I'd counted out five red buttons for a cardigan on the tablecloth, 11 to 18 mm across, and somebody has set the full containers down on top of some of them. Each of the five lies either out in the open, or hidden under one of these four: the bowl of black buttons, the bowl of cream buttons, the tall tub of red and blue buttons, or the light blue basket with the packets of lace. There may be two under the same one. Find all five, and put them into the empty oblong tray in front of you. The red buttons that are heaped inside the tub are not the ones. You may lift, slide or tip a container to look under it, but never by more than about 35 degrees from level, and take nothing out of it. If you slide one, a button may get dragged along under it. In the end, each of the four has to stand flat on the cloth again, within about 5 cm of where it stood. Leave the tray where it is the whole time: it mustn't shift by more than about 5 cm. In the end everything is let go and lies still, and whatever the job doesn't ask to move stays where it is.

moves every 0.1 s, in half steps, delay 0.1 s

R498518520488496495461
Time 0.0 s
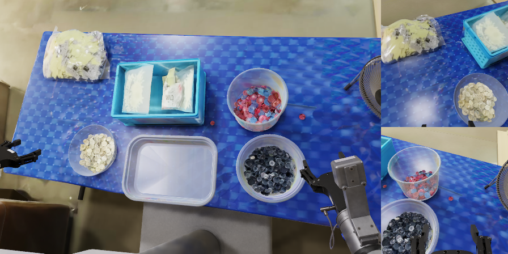C570 R538678275486561578598498519071e524590164 L347674291524582552590501457071e370599187

R496534541473492492462
R494530563473490490474
R494530567473488488492
R494532565471488491500
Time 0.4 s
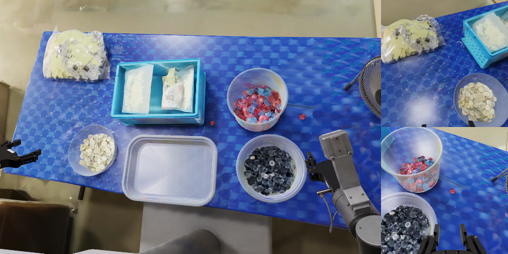C570 R537686282486576564597497524033e529594172 L347674291524582552590501457071e370599187

R496532565473488490500
R496532565473490490500
R494532565471490491500
R496532567473488490500
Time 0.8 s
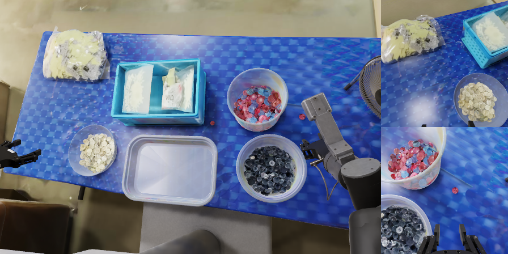C570 R536695293488591541594497533033e536601193 L347674291524582552590501457071e370599187

R498532568473488488500
R500530562473490490500
R497522556479492492500
R500516548483494493500
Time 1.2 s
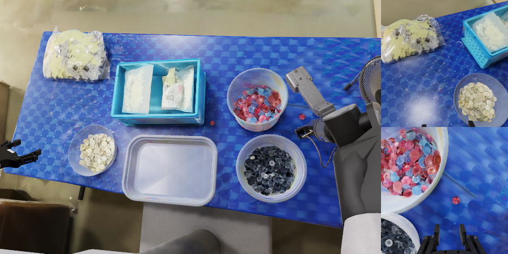C570 R535702301492597523592498539033e538604212 L347674291524582552590501457071e370599187

R495508529492496497500
R498506524494498497500
R497512516490498497500
R496510520490496497500
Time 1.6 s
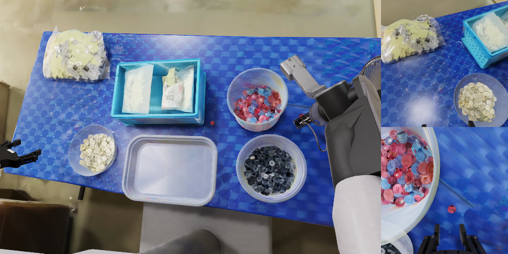C570 R535705307495599514591499542033e536604225 L347674291524582552590501457071e370599187

R498508518494496497500
R497506514494498499500
R497506512
R499506514496498498500
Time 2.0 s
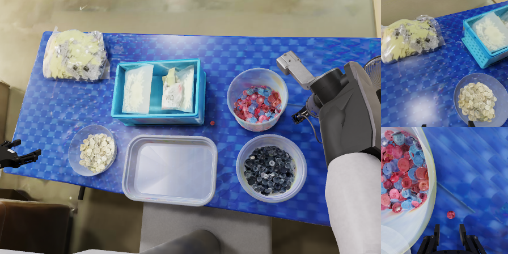C570 R535706309496599510590500543033e535603232 L347674291524582552590501457071e370599187

R497506510494498499500
R495504512494498499500
R497502508
R498500504
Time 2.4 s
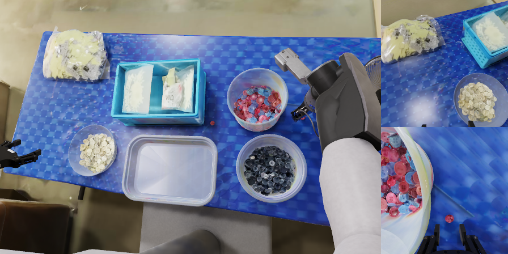C570 R535708311497600506590500544033e533602237 L347674291524582552590501457071e370599187

hold
hold
R500520502
R502540504
R500538500500500500495
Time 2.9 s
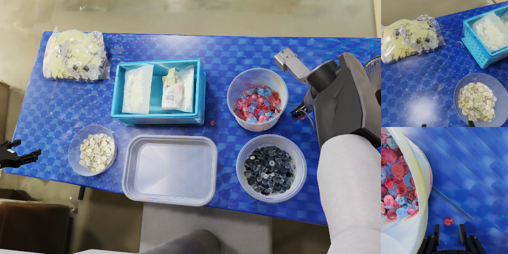C570 R535712311497600506589500545033e531601240 L347674291524582552590501457071e370599187

R498526500500500500495
R500516502500500500493
R500510502
R500506502500500498493
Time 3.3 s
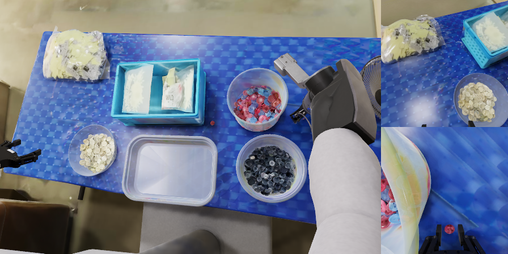C570 R535716312496600506589501545025e528601244 L347674291524582552590501457071e370599187

R498506500500500500495
R498506498500500500493
R496504498500500500495
R494504497500500502482
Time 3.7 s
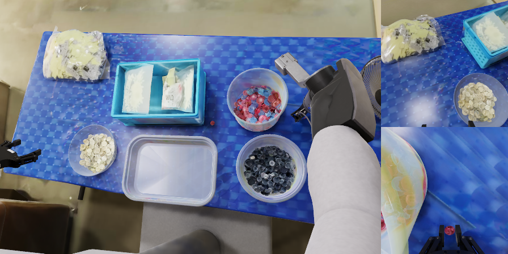C570 R536716312498600506589499545017e528601245 L347674291524582552590501457071e370599187

R494504497500500502484
R494504497500500502485
R493504495500500502485
R495504494498500500485
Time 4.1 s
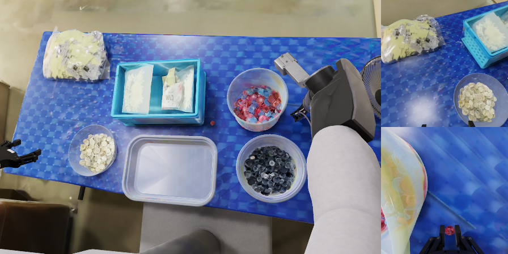C570 R536716312497600507589499545016e528601245 L347674291524582552590501457071e370599187

R495492494
R495480494
R502456500
R504440500
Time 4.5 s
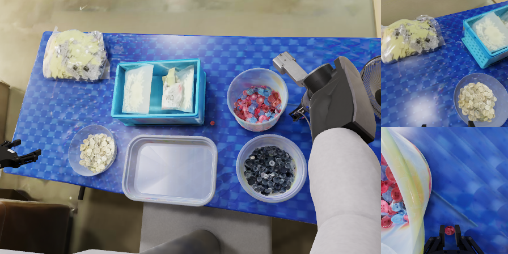C570 R535713312497600505590500545016e529601242 L347674291524582552590501457071e370599187

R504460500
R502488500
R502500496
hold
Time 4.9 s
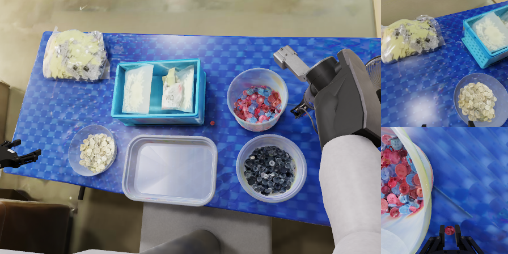C570 R535706312497600506589500545016e535601236 L347674291524582552590501457071e370599187

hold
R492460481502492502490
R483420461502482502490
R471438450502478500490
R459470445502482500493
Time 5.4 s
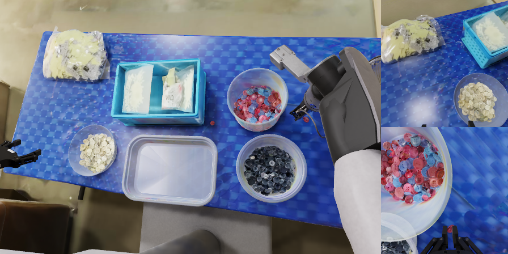C570 R532697308496600507586500551004e540601230 L347674291524582552590501457071e370599187

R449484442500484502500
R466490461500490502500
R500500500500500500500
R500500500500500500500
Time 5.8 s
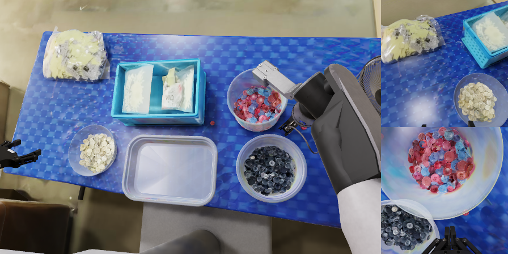C570 R526694300494600506581501558000e543600221 L347674291524582552590501457071e370599187

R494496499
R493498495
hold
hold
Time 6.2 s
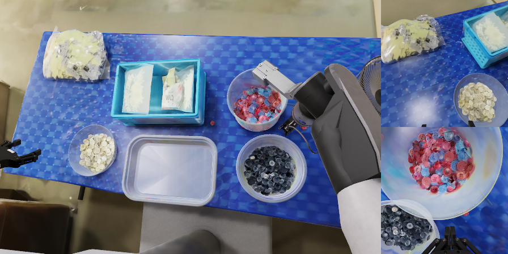C570 R525693300494600507581501559000e543601221 L347674291524582552590501457071e370599187

hold
R510506505500504498500e494502505
R532522521500518496500e480510518
R551540534497532494500e461516536
R549554530494538497500e450518549
R536558517492538497500e446516553
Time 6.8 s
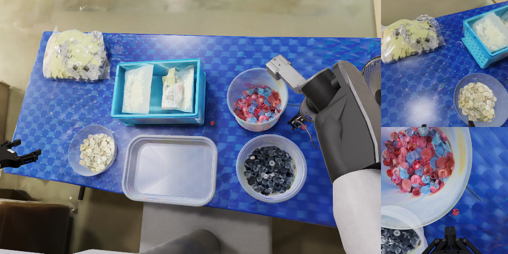C570 R534701304499600505590499543000e537603226 L347674291524582552590501457071e370599187

R516552503490532499500e450510547
R500536496492520501500e465506533
R496514500496508500500e483502516
R496502504
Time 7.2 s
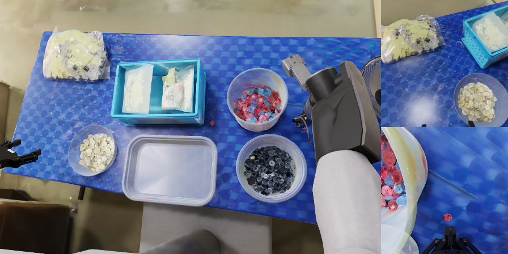C570 R536708303501600500596500529000e531605233 L347674291524582552590501457071e370599187

R498500504
hold
hold
hold
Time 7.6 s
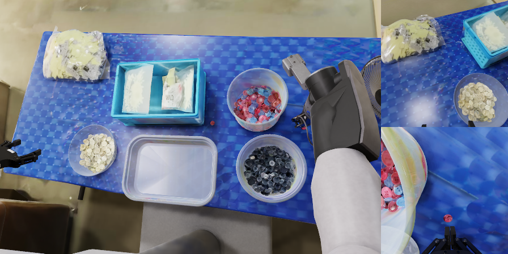C570 R536708304500600500596500528000e530605234 L347674291524582552590501457071e370599187

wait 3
R498508500500500500531
R498516500500500500531
R498522500500500500523
R500524500500500500506
R500524500
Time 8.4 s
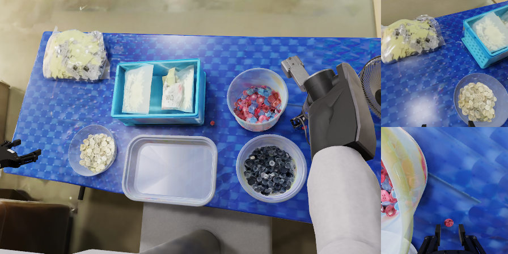C570 R536712304500600500596500529030e528605235 L347674291524582552590501457071e370599187

R500522500
R500516500500500500494
R500510500500500500494
R500506500500500500491
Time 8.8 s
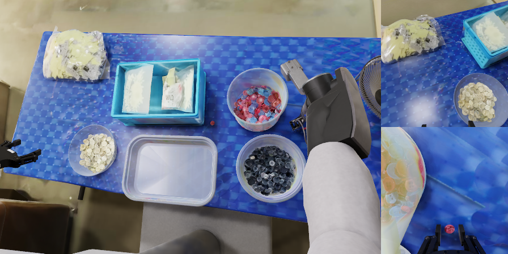C570 R536716304500600500596500529027e526604238 L347674291524582552590501457071e370599187

R500506500500500500494
R498506498500500500493
R496506496500500502495
R494504497500500502482
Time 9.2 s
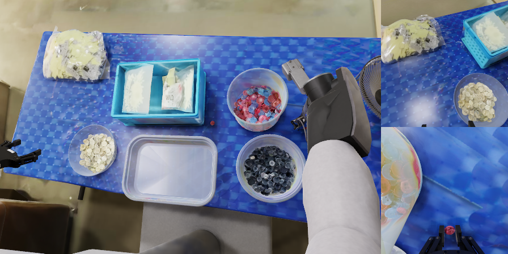C570 R537716304501600500596499528017e526604239 L347674291524582552590501457071e370599187

R494504497498500502484
R493504495498500502485
R493504495500500500485
R493504495500500500485
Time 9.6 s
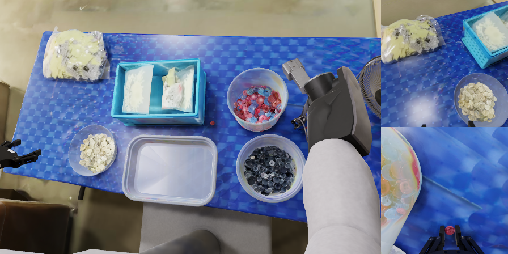C570 R537716304500600500596500528016e526604239 L347674291524582552590501457071e370599187

R493492495
R493480495
R500456498
R502440498
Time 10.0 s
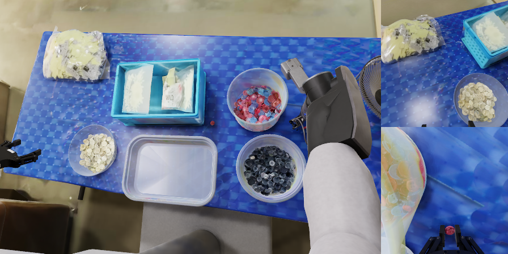C570 R535711304500600500596500528016e528604236 L347674291524582552590501457071e370599187

R502460500
R504488498
R501502494
hold
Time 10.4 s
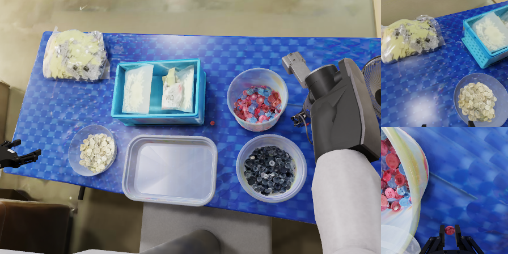C570 R536706304500600500596500528016e531605232 L347674291524582552590501457071e370599187

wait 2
R500500500e504500498
R500494502504500498490e507500489
R501486506510500495490e512502475
R494482505514498495490e517502462
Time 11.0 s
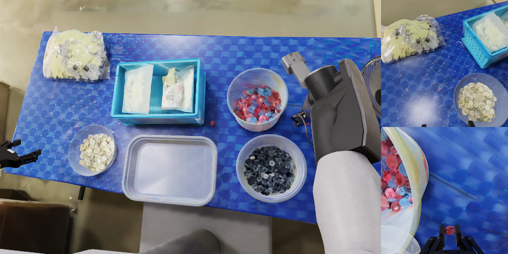C570 R535705305501600504596498528016e532605230 L347674291524582552590501457071e370599187

R486478499516498495490e522502452
R477470490516496495490e525498446
R466466479516496497490e527496439
R455464468514494499490e527492439
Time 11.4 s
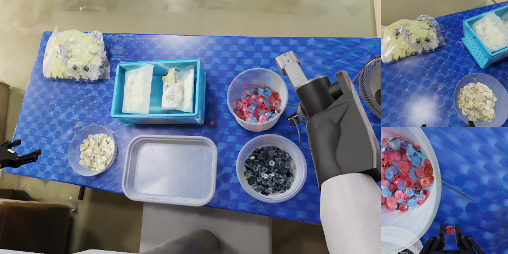C570 R531699305504599516596491528016e536604220 L347674291524582552590501457071e370599187

R446462455508492499490e527490441
R439462445506492501490e525486446
R435462442504492504490e525484448
R440466437500492502490e522484454
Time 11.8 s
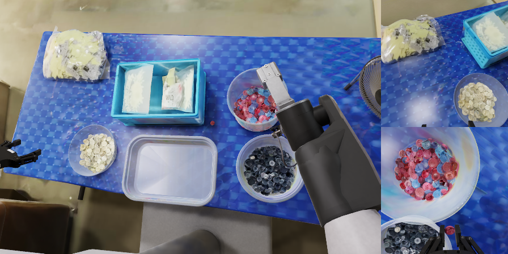C570 R521692297503598521595490531016e541602210 L347674291524582552590501457071e370599187

R447468445500492502490e517486464
R458476456500494504490e513488471
R475486470e509492483
R491494487e503496494
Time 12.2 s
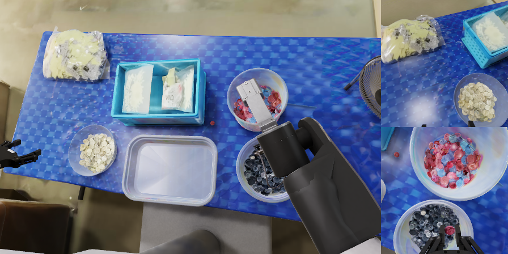C570 R511686287500598522594492535016e544600204 L347674291524582552590501457071e370599187

R498498496
hold
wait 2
R484508499e488508501
R442528499500498502490e456528502
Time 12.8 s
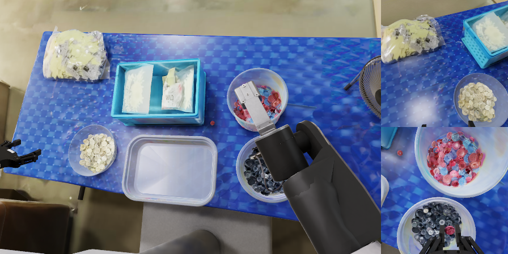C570 R510686286500598522593492535016e541601203 L347674291524582552590501457071e370599187

R383544498502496504490e414548504
R331544499505494508490e384554504
R310530503505490510490e372546507
R324510508505490510490e384532510
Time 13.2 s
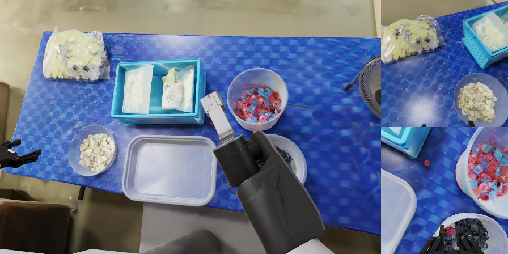C570 R483694286498597525592492539016e526608203 L347674291524582552590501457071e370599187

R376498507505494508490e422518509
R444496505e466506505
R488500503
hold
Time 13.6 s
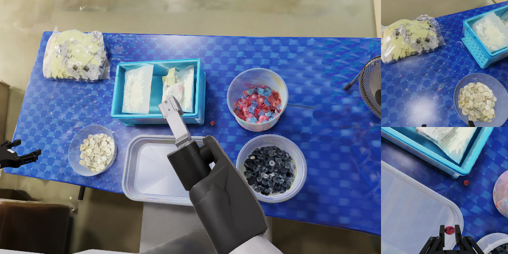C570 R467694287494596527591494542016e514611204 L347674291524582552590501457071e370599187

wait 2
R490512503502502502490e492502503
R470540501503508506490e476504502
R449572490503514510490e460504504
R438584481505518512490e450504504
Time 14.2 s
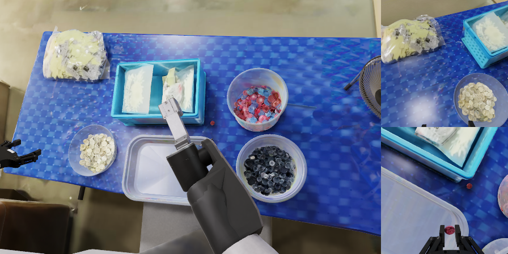C570 R462701288492595530593497536016e510612205 L347674291524582552590501457071e370599187

R444578475503516508490e452502502
R462552475501510506490e466500503
R483522487e486500501
R498506496
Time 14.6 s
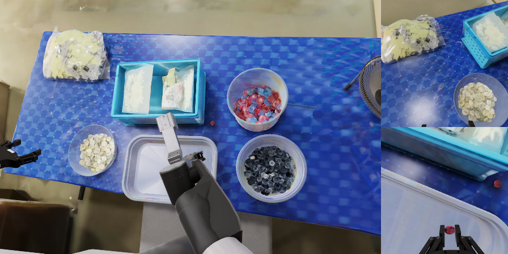C570 R455712285490594533596500528016e504612205 L347674291524582552590501457071e370599187

hold
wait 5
R500506500
R500514500
R500510500500500498517
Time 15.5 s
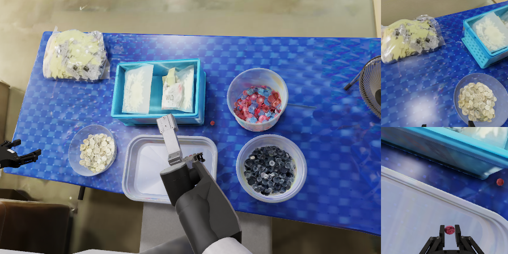C570 R454714284490594533596500528016e503612206 L347674291524582552590501457071e370599187

R500500502500500498517
R498488502500500500514e517500509
R500482502e523500506
R505438506
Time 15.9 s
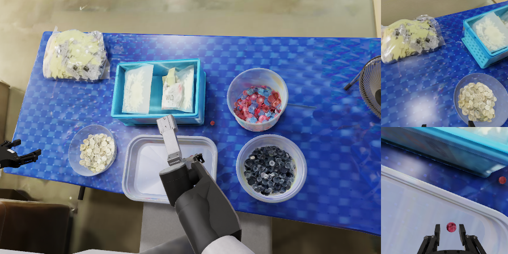C570 R454712284490594532596500528032e505612205 L347674291524582552590501457071e370599187

R500398504
R508398501
R524418494
R521458492e527496486
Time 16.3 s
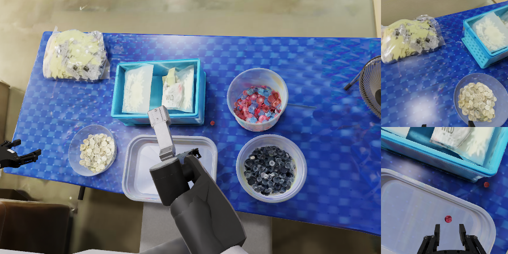C570 R456694284490594532596500528032e508612201 L347674291524582552590501457071e370599187

R508486499e518498500
hold
hold
hold
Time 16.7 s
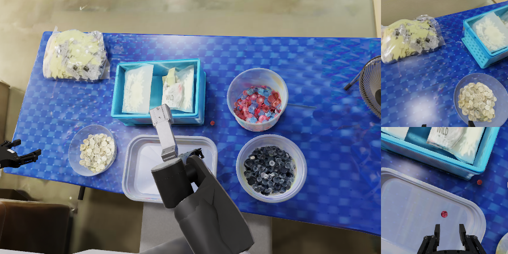C570 R457692283490594532596500528032e511611201 L347674291524582552590501457071e370599187

hold
R520498518496486496500
R537496537491474493500
R552496560493470491500
R546500562493468491500
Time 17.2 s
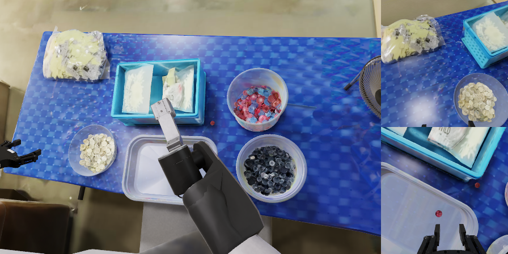C570 R461692287489596526592500540032e516611208 L347674291524582552590501457071e370599187

R544506566493468491500
R536508569491468491500e551468626
R530516572493468489500e536458631
R529520576495468486500
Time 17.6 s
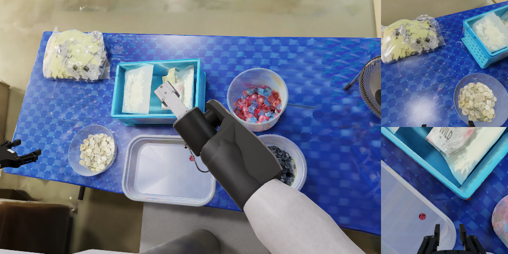C570 R467695299488598515578500562032e526606231 L347674291524582552590501457071e370599187

R518512549497482492500
R512516541497486492500
R500528528493480495500
R505526534495480494500
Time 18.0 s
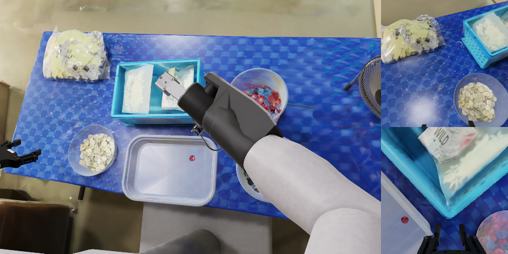C570 R469700306491599509568500573032e526600246 L347674291524582552590501457071e370599187

R506512524498490496500
R503514514498492496500
R499518506498490496500e483484530
R501518506498490496500e483484530
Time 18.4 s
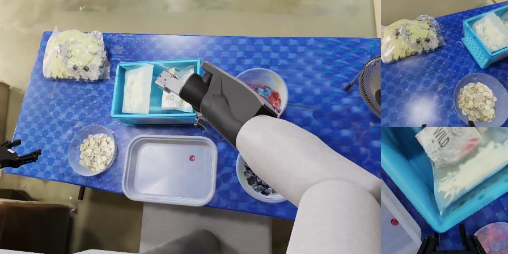C570 R470704309492599506562500578032e522597254 L347674291524582552590501457071e370599187

R503514510500490496500
R503512508498492498500
R498510504498494498500
R501510506500496498500
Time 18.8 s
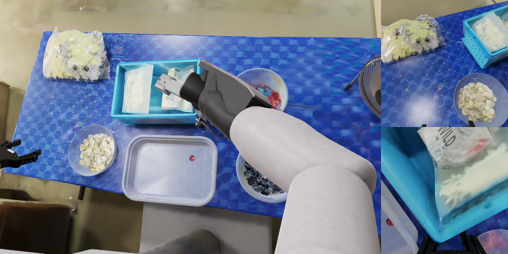C570 R470706311494600505558500582032e519595258 L347674291524582552590501457071e370599187

R498510502498494498500
R500510502498494498500
R498504504
R500502500
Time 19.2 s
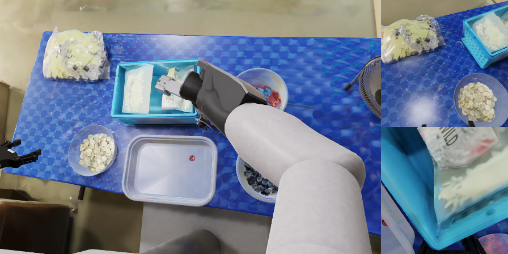C570 R470708311494600504555500583032e516594259 L347674291524582552590501457071e370599187

hold
hold
R500520500500500500494
R500540500500500500494
R499538494498500498493
